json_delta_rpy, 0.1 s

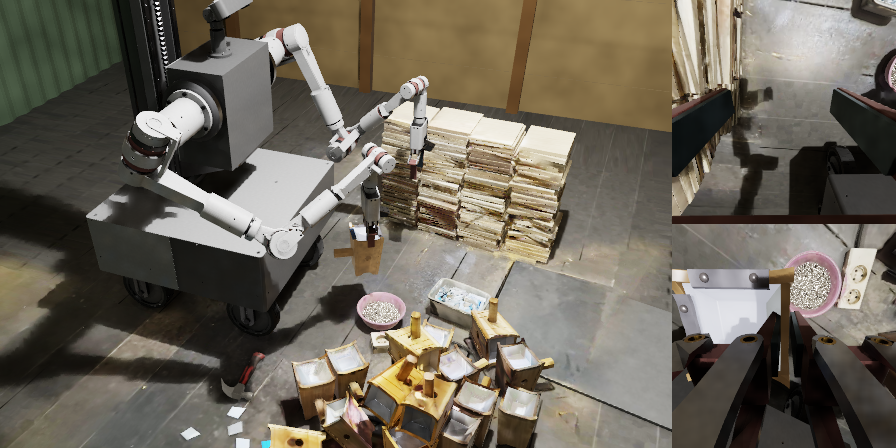R 434 27 284, 1 9 -100, 48 -87 -8, 8. L 478 399 327, 3 0 -100, 0 -100 0, 78. Camera 873 -1470 1412, -28 77 -56, 94 34 0

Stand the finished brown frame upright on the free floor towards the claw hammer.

{"right": {"position": {"x": -0.2, "y": -3.6, "z": -0.3}, "rotation": {"roll": -0.1, "pitch": 0.2, "yaw": -0.1}, "grip": 0.00}}
